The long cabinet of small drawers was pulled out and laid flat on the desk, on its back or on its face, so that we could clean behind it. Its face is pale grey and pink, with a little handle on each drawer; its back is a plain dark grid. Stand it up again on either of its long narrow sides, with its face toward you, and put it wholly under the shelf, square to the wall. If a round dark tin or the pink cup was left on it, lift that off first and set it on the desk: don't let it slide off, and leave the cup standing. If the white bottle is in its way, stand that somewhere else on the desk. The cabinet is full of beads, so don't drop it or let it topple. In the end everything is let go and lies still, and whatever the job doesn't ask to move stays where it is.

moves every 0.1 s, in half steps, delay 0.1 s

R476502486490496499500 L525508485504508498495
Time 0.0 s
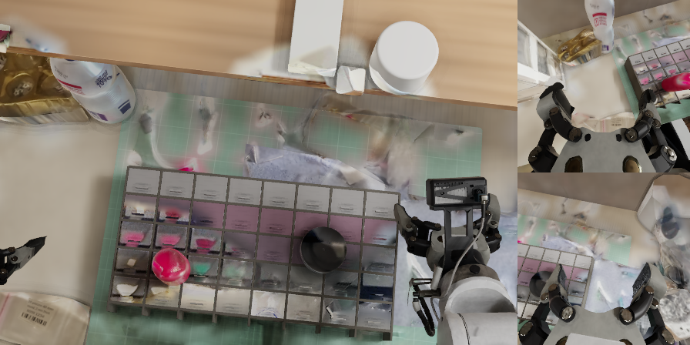C577 R564750299498560580600498504121e567742176 L414744292530558575592503461121e408729169

R455506475480492498500 L549516469506514495495
R443500474479490496500 L562524459505516493500
R443498474479490496500 L562522459507516493495
R441498472480490498500 L562522457505518491495
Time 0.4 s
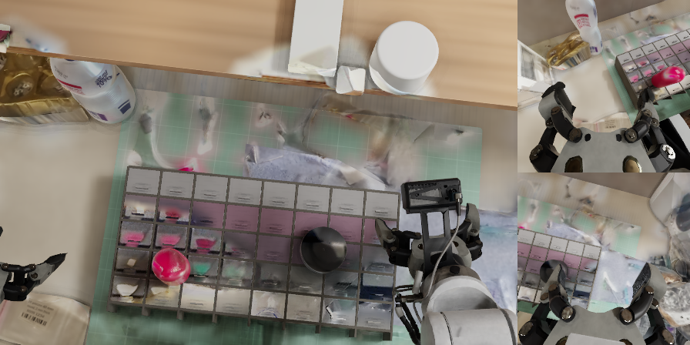C577 R556752293496571570600497509121e568742180 L424746287538554575588502453116e412727163

R443498474480490498500e516496537 L562522457505518491500e499470456
R441500472480490498494e635450562 L560522459505516493494e489466457
R443500472479488496494 L562528455505518493495
R461504470479486488500 L562526457505518493500
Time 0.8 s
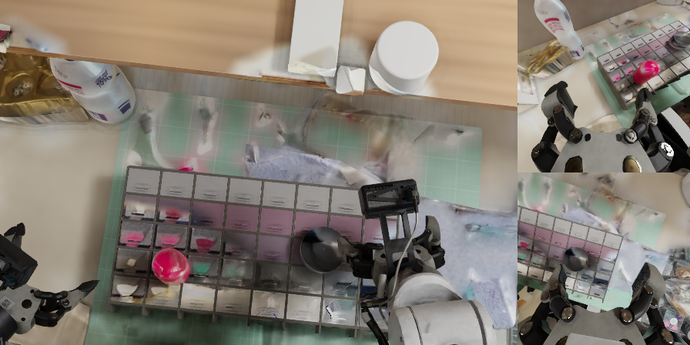C577 R542753287490582557599501515118e579736190 L436750279550547572582501443109e414722155

R459502474481488490500e604388610 L558524460503516494495e475468472
R464500482483490492500e561406596 L553520464503514494495e455466479
R470498487487492491500 L545522465502514496500
R475498491489494495500 L537518472502510496500
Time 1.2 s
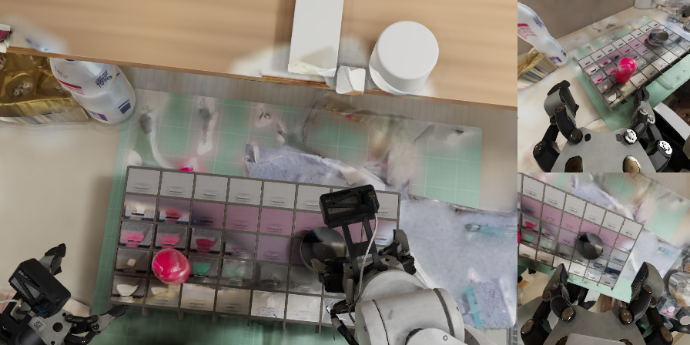C577 R534754281490589544598500522115e600718207 L446753273559542569576501435104e411717151

R481498492492494497500 L526512481502508498500e466482498
R485498494494496497500e504470534 L521510486502506498500e458480500
R485500494494498499500 L518510484502506498500
R485500496496498498500 L517510486500506498500
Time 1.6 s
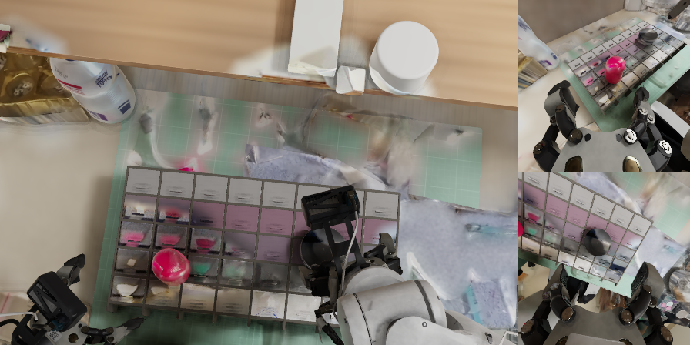C577 R529754278491592537597499525115e602711217 L452755269564539566572501430104e405714150

R487500495496498498500 L511508491e478492502
R489500495 L511504493500504500500e474490505
R492500497496498500500 L511504491
R492500497e504474520 L509506491502504498500
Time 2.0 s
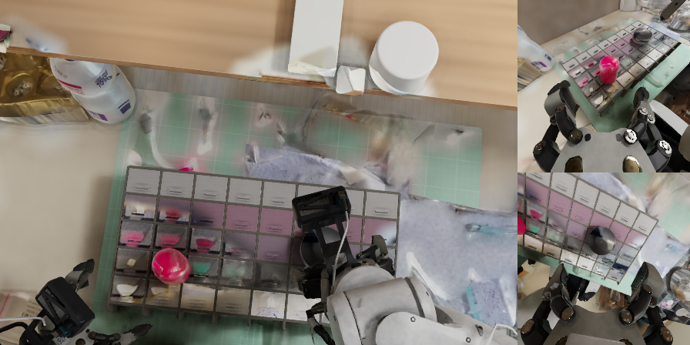C577 R527755277491593535597499526115e601708220 L455756267566539564570500428104e402713150

R492500497496498498500e504468522 L509506493
L507506493
L504502496e486494501
Le486494503
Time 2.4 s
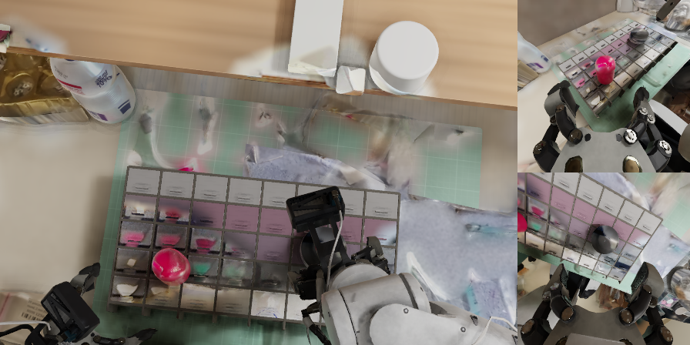C577 R526755276491594533596500528115e602704223 L456757266567537564569500427104e402712150

hold
hold
hold
R495528509500500500493 L520512518500500500493
R494554519500500500493 L540522534500500500493
